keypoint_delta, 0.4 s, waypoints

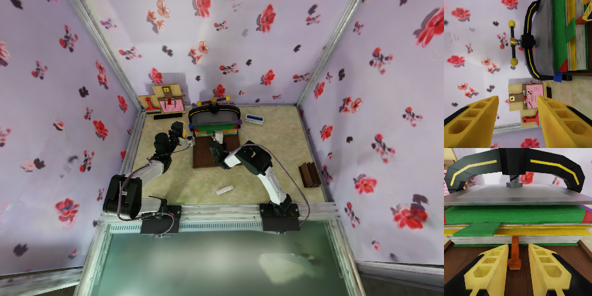R -27 908 609, -7 26 96, 100 -2 8, 28. L -205 737 555, 35 12 93, -4 99 -12, 55. Camera 963, 0 86 50, 100 0 0

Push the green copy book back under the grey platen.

R499491501494494500503496500 L500500500500504500500495500
